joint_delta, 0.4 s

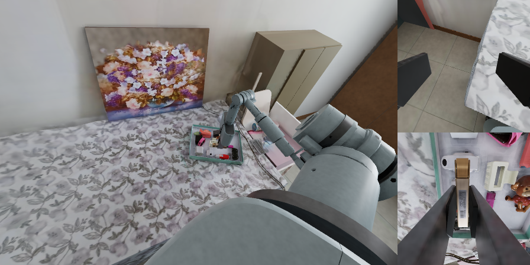R joints 111 -43 -81 -82 44 100 -54, 361 -659 90, -1 0 -100, 66 -75 -1, 14. L joints -85 -89 105 -118 14 60 -15, 526 400 109, 69 0 -73, 0 -100 0, 88. Base. Head -48 52. Camera 106 -43 862, 37 -56 -74, -72 -67 15

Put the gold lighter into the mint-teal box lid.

R493505502593497428441495 L500500500500500500500499 B500500499 E500500
